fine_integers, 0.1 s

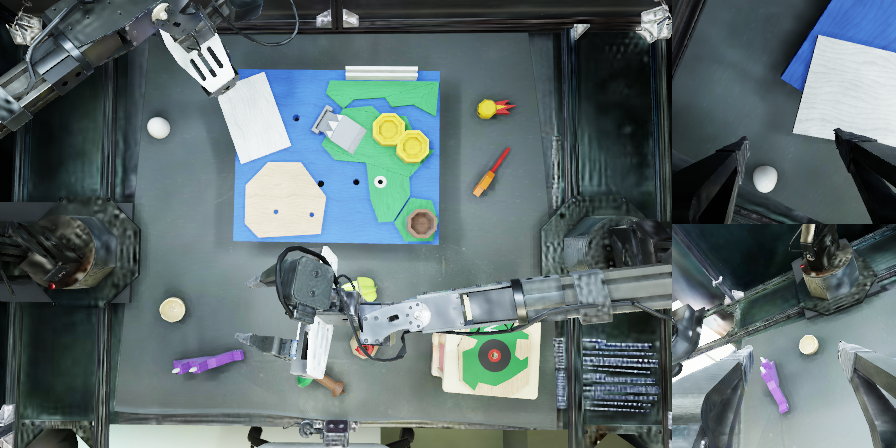R -72 107 275, -3 95 -31, 92 -10 -39, 59. L 291 195 148, 5 -8 -100, -82 -58 1, 59. Camera 6 -14 861, 5 2 -100, 0 -100 -2
-7238,10725,27514,-16282,-10904,-7587,5880,29106,19517,14838,27404,-14191,1279,5880

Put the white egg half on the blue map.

-7241,10723,27494,-16290,-10897,-7578,5880,28246,22128,15529,27293,-14067,1918,5880
